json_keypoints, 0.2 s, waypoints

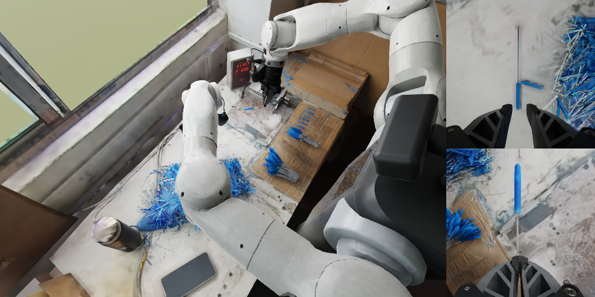R 358 -320 151, -15 35 -93, 73 -60 -34, 1. L 478 -74 86, 1 -1 -100, -84 55 -1, 15. Camera 171 270 833, 28 -42 -87, -83 -56 0
{"right": {"points": [375.9, -362.4, 262.0, 350.7, -314.3, 154.5, 365.6, -326.6, 147.5]}, "left": {"points": [477.0, -72.9, 206.1, 463.1, -64.1, 85.9, 492.7, -83.6, 86.3]}}

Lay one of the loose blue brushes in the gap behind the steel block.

{"right": {"points": [375.7, -362.3, 262.1, 350.7, -314.3, 154.5, 365.2, -326.3, 147.7]}, "left": {"points": [478.4, -70.0, 201.1, 464.3, -60.6, 80.9, 494.8, -80.6, 81.3]}}
